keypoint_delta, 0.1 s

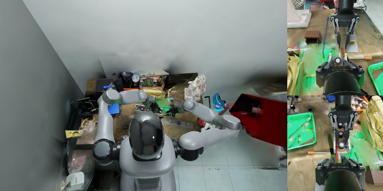R 171 1454 626, -56 82 11, 19 -1 98, 20. L 121 1455 654, 58 81 -9, -16 1 -99, 26. Camera 1502, -2 87 49, 100 2 0

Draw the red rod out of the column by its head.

R495507500500501498500501498 L500500500504500525496500475
